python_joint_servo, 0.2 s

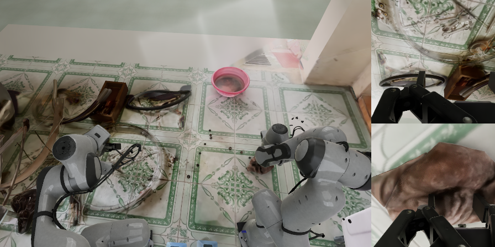R joints 111 -13 -135 -153 -33 160 -37, 389 -435 38, 0 -3 -100, -68 74 -2, 58. L joints 3 -61 8 -161 3 127 7, 351 363 392, 47 -2 -88, 1 100 -1, 88. Camera -125 32 1241, 56 -2 -83, -8 -100 -2
right.servo_j([1.933, -0.229, -2.351, -2.673, -0.583, 2.799, -0.648])
right.gripper.move(0.058)
left.servo_j([0.058, -1.072, 0.147, -2.804, 0.051, 2.211, 0.118])
left.gripper.move(0.088)

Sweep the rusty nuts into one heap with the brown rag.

right.servo_j([2.059, -0.266, -2.398, -2.683, -0.599, 2.823, -0.383])
